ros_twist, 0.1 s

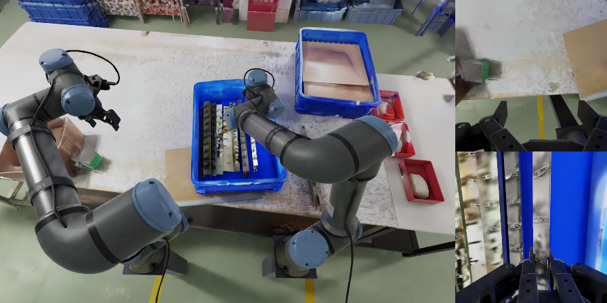R 574 -138 123, 0 0 -100, 6 -100 0, 13. L 398 430 346, 0 0 -100, -17 -99 0, 87. Camera -125 -50 1085, 50 2 -87, 2 -100 -1

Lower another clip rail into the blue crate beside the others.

right_twist: {linear: {x: 0.000, y: 0.001, z: -0.137}, angular: {x: 0.00, y: 0.00, z: 0.00}}
right_gripper: {position: 0.000}
left_twist: {linear: {x: 0.000, y: 0.000, z: 0.000}, angular: {x: 0.00, y: 0.00, z: 0.00}}
left_gripper: {position: 0.087}
